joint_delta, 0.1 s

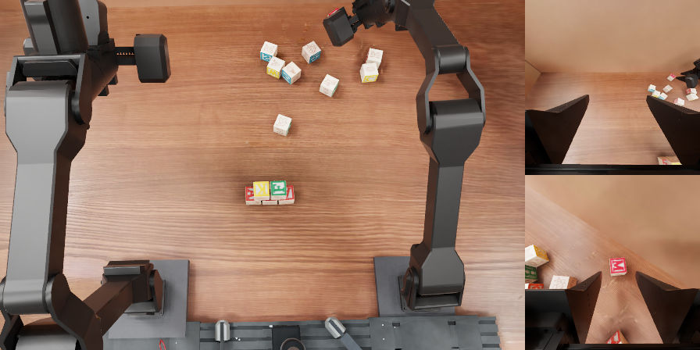R joints 3 140 114 -31 -20 -27, 591 -159 61, 50 36 -79, 59 -81 0, 50. L joints 1 69 74 -45 1 1, 350 251 314, 76 -1 -65, -2 -100 0, 86. Camera -49 32 894, 31 0 -95, -2 -100 -1

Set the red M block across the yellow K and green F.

R504523522501501503499
